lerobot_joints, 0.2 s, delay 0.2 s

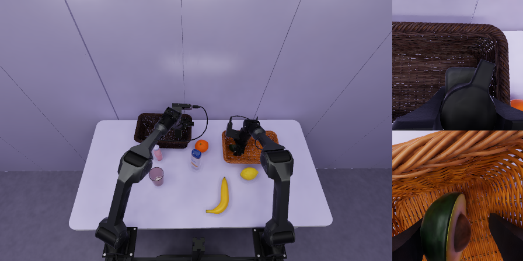R joints 7 131 -97 7 56 -75, 454 -223 25, 3 13 -99, 97 -24 -1, 74. L joints -26 136 -122 11 57 -31, 522 91 120, 38 0 -93, -2 -100 -1, 33. Camera -135 17 1057, 56 -2 -83, 0 -100 2
{"right_j1.pos": 6.6, "right_j2.pos": 130.6, "right_j3.pos": -96.9, "right_j4.pos": 6.9, "right_j5.pos": 56.0, "right_j6.pos": -74.9, "right_grip.pos": 74, "left_j1.pos": -26.2, "left_j2.pos": 136.2, "left_j3.pos": -121.7, "left_j4.pos": 10.6, "left_j5.pos": 57.5, "left_j6.pos": -30.8, "left_grip.pos": 33}

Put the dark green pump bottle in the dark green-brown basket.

{"right_j1.pos": 6.6, "right_j2.pos": 130.6, "right_j3.pos": -96.9, "right_j4.pos": 6.9, "right_j5.pos": 56.0, "right_j6.pos": -74.9, "right_grip.pos": 75, "left_j1.pos": -26.1, "left_j2.pos": 137.4, "left_j3.pos": -119.2, "left_j4.pos": 10.3, "left_j5.pos": 53.9, "left_j6.pos": -31.3, "left_grip.pos": 0}
